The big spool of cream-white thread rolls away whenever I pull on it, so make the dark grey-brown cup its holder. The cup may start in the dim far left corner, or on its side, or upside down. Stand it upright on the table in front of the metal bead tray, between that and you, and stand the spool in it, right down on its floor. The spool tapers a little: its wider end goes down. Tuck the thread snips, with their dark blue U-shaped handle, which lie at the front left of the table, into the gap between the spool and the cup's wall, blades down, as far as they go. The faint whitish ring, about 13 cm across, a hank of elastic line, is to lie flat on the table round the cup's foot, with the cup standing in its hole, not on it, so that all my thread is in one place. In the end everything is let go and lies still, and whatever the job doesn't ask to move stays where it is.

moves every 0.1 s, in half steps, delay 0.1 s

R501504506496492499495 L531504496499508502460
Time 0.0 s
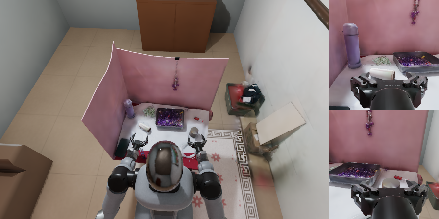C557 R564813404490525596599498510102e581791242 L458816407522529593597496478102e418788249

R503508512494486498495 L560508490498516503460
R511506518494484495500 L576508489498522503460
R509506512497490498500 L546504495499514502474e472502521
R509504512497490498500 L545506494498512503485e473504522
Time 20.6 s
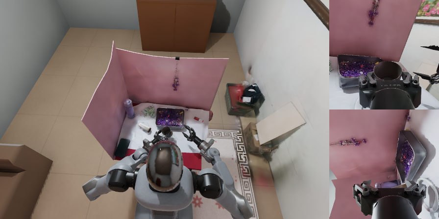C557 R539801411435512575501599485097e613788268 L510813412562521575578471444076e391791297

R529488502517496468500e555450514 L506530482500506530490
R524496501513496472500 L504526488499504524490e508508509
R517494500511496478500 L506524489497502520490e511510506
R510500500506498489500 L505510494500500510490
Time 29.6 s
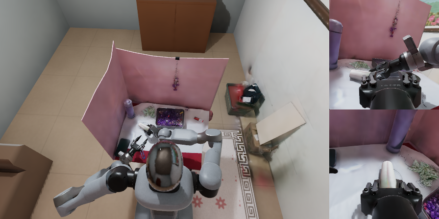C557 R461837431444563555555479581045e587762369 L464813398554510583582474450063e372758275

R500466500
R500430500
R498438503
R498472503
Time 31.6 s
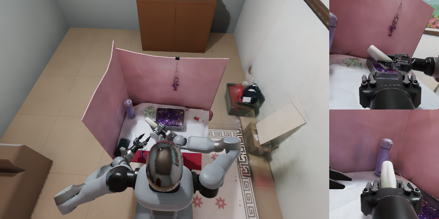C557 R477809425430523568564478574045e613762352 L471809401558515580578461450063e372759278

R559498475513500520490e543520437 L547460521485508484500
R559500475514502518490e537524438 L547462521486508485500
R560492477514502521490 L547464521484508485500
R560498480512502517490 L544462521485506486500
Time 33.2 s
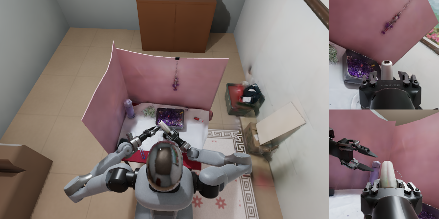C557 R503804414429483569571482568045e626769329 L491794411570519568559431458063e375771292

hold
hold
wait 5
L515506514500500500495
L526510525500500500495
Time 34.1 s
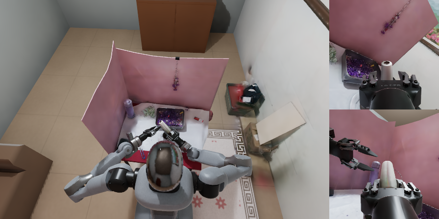C557 R503803414430483569571482568045e626770327 L492794411571519568559430458063e376772293

L525510526
L514506515
L510506513
L512508514
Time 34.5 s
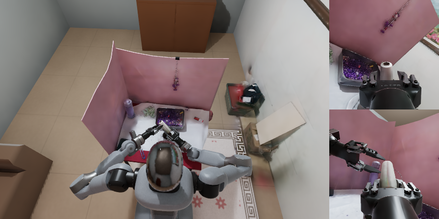C557 R503804414430483569571482568045e626770327 L496795415571519568558430458059e379778297

L511508516
L510506513
L509506512
L509506512
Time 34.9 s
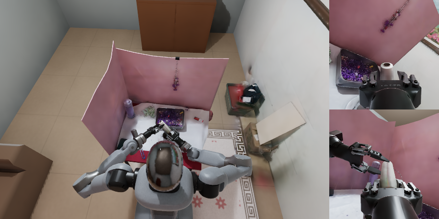C557 R503804414430483569571482568045e626770327 L499796417571519568558430458059e382782299

L509506512
L506504509
L502504504500500500460
L499504502500500500460
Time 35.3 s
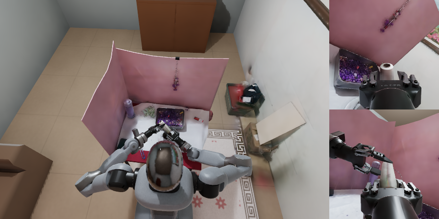C557 R503804414430483569571482568045e626770327 L500796419571519568558430458054e384784301

L499502502500500500460
L500500500500500500463
L500500500500500500463
L500500500500500500463
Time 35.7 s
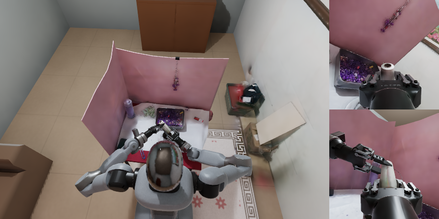C557 R503804414430483569571482568045e626770327 L500797419571519568559430458038e384784301

hold
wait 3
R500500500502500501524
R500500500502500501524
R499500502499500502521
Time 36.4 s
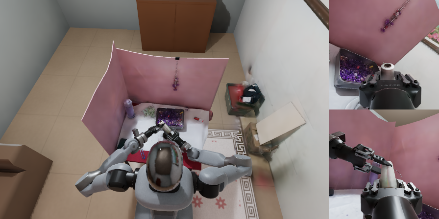C557 R504804414430483569571482568053e626770327 L500797419571519568559430458038e384784301

R499500502499500502507
hold
hold
hold
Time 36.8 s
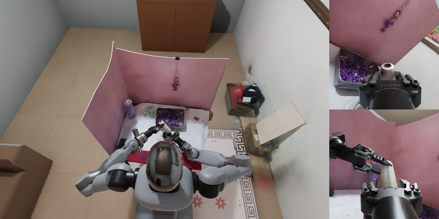C557 R503804414430483569571483568067e626770326 L500797419571519568559430458038e384784301

R523498480
R544498458
R558504446
R534504465e522490454
R533514467491498496500e526482452 L504500495507502508490
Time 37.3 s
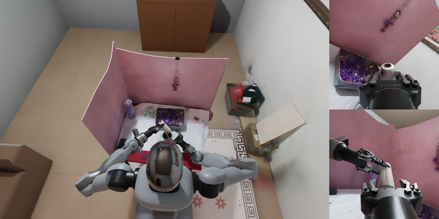C557 R511803408430482569571482568067e631766320 L500797419571519568559430458038e384784301

R541518459483496492500 L510500490514502515490
R556526452479498492500 L515500484514504518490
R550526450479496492500 L518496483515504516490
R549530449477494490500 L516496485515504516490
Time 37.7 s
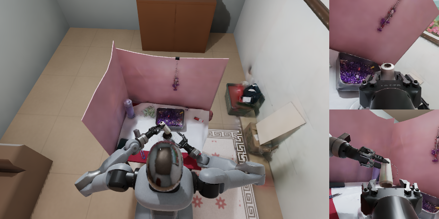C557 R519807399427493568569487572067e637759311 L501797417570520569565441452038e383783301

R551530453477494490500e527446445 L516498482514504518490
R551530453477496490500e522448444 L515498484514504518490
R548528456477496490500 L515498484512504517490
R540524460480496493500 L512500487512502514490
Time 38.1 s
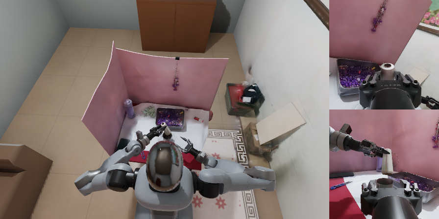C557 R529813390425509565565495576067e642749302 L504797415568522570570455445038e382782303

R533518470485498494500 L511498488509502512490
R518512483491498496500 L516498485512504517490
R506502495 L519496482519506524490
L515498484512504514490
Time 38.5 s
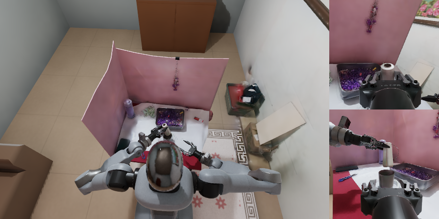C557 R534816385424517563563499577067e644742297 L506797412567523571574470440038e382782304

L514500485510502513490
L512502487514502518490
L515502484512504517490
L512502487512504514490
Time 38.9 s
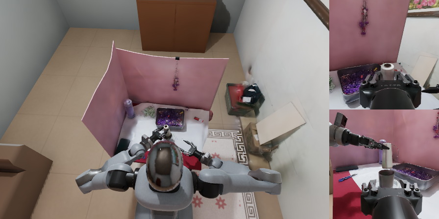C557 R534816385424517562563499577067e644742297 L508797410565525572576484437038e382782306

L511506488512504514490
L510508487512502514490
L507508490510502513490
L508504493505502506490
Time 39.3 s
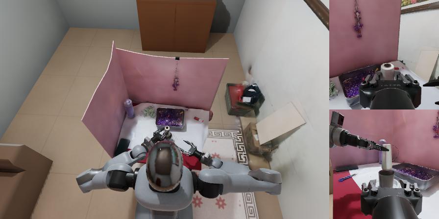C557 R534816385424517562563499577067e644742297 L510798408564525573576498435038e382782307

hold
hold
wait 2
L500516503
L498534506
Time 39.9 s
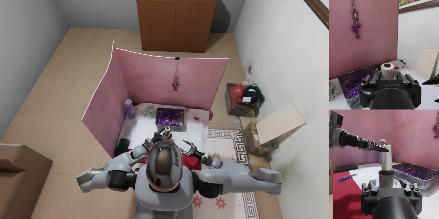C557 R534816385424517562563499577067e644742297 L511799407564525573575500434038e383782307

L496552505
L497560500
L500562497
L498562499
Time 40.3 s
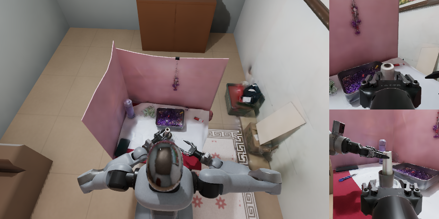C557 R534816385424517562563499577067e644742297 L510807408564524573575501434038e384783306

L498556499
L498548499
L500538497
L500532497
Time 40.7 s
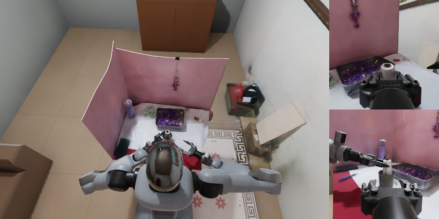C557 R534816385424517562563499577067e644742297 L510816408564524573575501434038e385785305

L500520497497500500521
L500510497497500500521
L500506497499500502519
L500504497500500500506
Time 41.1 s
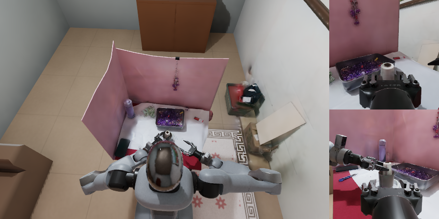C557 R534816385424517562563499577067e644742297 L510819408564525573575500434054e386786304

hold
L500504497
L498504499
L480474477
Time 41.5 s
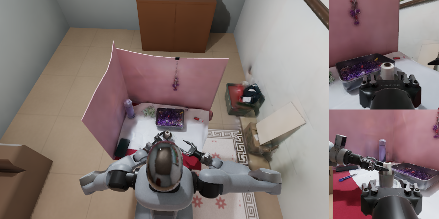C557 R534816385424517562563499577067e644742297 L510819408564525573575500434057e385785304

L459442454
L448458456490492503489
L447496465480484507489
L444518468474480511492
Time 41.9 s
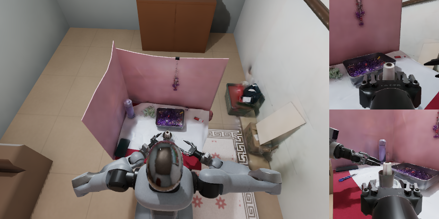C557 R534816385424517562563499577067e644742297 L500816400558534574579497439049e378776299

L443516469477480510500e489480469
L443516469477480510500e491482468
L440520470476480509500
L440518473476480509500
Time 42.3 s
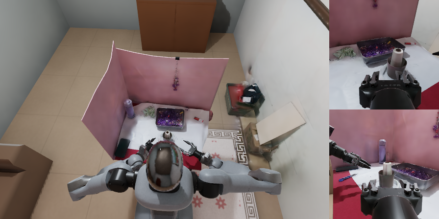C557 R534816385424517562563499577067e644742297 L489821395545549574587494451047e376773294

L440520473476480512500
L440518473477480510500
L440518473476478509500
L440520473474478511500
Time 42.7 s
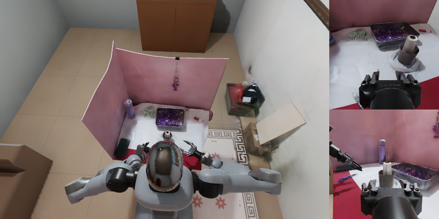C557 R534816385424517562563499577067e644742297 L476826388530566569594494466047e374771292

L443520472477480510500e489488522
L468508486488488506500e478472539
L474508485490490507500
L474516475485488506500
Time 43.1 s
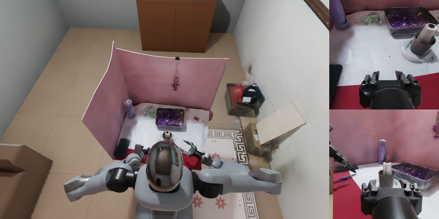C557 R534816385424518562563499577067e644742297 L466831383517577561598496479047e373769294

L475516476486488505500
L484504491495492504500e490486527
L490504490495494504500e486482535
L490506487492496504500
